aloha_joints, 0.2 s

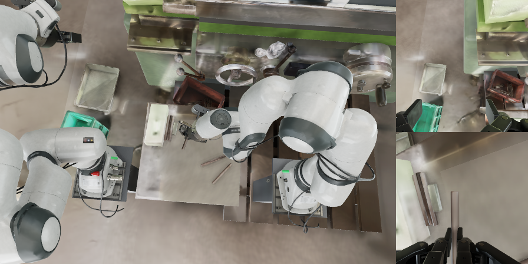R joints 64 24 1 -147 -34 191 115, 139 61 88, 4 34 -94, -27 -90 -33, 12. L joints 7 -63 3 -162 -2 127 10, 352 480 463, 48 0 -88, 0 -100 0, 89. Camera -140 7 1242, 26 1 -97, 8 -100 1
[0.128, -1.103, 0.053, -2.832, -0.038, 2.221, 0.176, 1.00, 1.116, 0.413, 0.023, -2.562, -0.598, 3.337, 2.008, 0.13]

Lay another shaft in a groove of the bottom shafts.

[0.128, -1.103, 0.053, -2.832, -0.038, 2.221, 0.176, 1.00, 1.069, 0.542, -0.002, -2.434, -0.692, 3.457, 1.887, 0.00]
